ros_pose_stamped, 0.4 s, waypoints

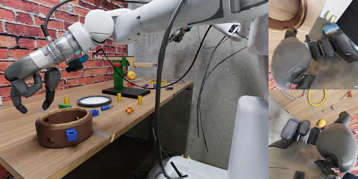R 486 -495 343, 17 35 -92, -59 79 19, 95, tips -81 -110 227, -78 -230 224, -30 -140 134, -6 -137 139, 10 -146 127. L 470 630 101, 1 0 -100, 34 94 1, 35, tips -59 149 219, -60 194 219, -28 153 120, -7 157 116, 12 161 110. Camera 28 820 242, 52 -83 -22, -85 -53 0
right_pose: {position: {x: 0.4858, y: -0.4951, z: 0.3435}, orientation: {x: -0.294, y: 0.935, z: 0.144, w: 0.139}}
right_gripper: {position: 0.0950}
right_thumb: {thumb_x: -0.0808, thumb_y: -0.1099, thumb_z: 0.2272}
right_index: {index_x: -0.0777, index_y: -0.2296, index_z: 0.2241}
right_middle: {middle_x: -0.0296, middle_y: -0.1398, middle_z: 0.1343}
right_ring: {ring_x: -0.0060, ring_y: -0.1370, ring_z: 0.1394}
right_little: {little_x: 0.0096, little_y: -0.1465, little_z: 0.1271}
left_pose: {position: {x: 0.4701, y: 0.6296, z: 0.1006}, orientation: {x: 0.173, y: 0.985, z: 0.002, w: 0.004}}
left_gripper: {position: 0.0345}
left_thumb: {thumb_x: -0.0593, thumb_y: 0.1494, thumb_z: 0.2186}
left_index: {index_x: -0.0601, index_y: 0.1944, index_z: 0.2193}
left_middle: {middle_x: -0.0280, middle_y: 0.1533, middle_z: 0.1197}
left_ring: {ring_x: -0.0075, ring_y: 0.1570, ring_z: 0.1163}
left_little: {little_x: 0.0119, little_y: 0.1612, little_z: 0.1100}

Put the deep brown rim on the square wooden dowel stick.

right_pose: {position: {x: 0.4857, y: -0.4953, z: 0.3436}, orientation: {x: -0.294, y: 0.935, z: 0.144, w: 0.139}}
left_pose: {position: {x: 0.4674, y: 0.6294, z: 0.0426}, orientation: {x: 0.172, y: 0.985, z: -0.001, w: 0.002}}
left_gripper: {position: 0.0349}
